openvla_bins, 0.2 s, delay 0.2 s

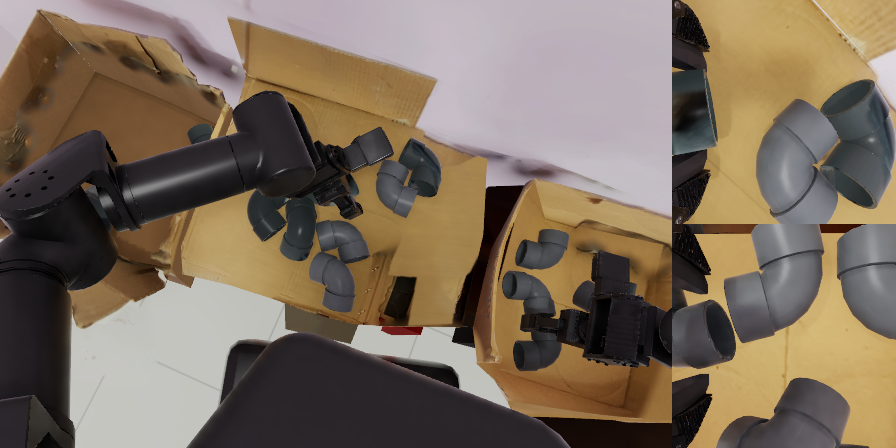R 418 214 880, -1 24 97, 96 27 -6, 70. L 20 -78 892, 27 0 96, 41 90 -11, 67. Camera 864, 0 -24 -97

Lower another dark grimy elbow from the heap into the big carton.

121 120 100 128 128 128 220 112 116 104 130 128 117 80
